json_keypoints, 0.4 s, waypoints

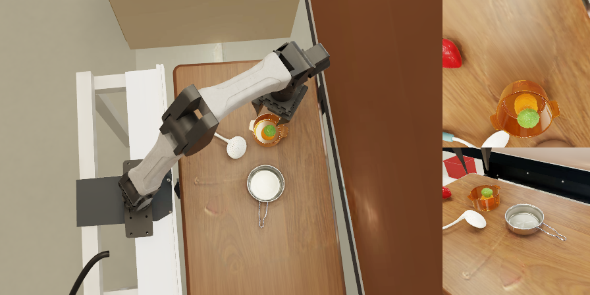R 344 158 113, -3 -1 -100, 83 -56 -2, 50. Camera 200 -189 1298, 2 23 -97, 100 -8 0
{"arm": {"points": [347.4, 159.8, 233.3, 314.8, 177.8, 113.9, 372.8, 138.4, 112.7]}}

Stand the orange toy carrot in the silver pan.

{"arm": {"points": [349.8, 142.9, 239.5, 324.3, 160.6, 119.0, 381.1, 127.9, 120.0]}}
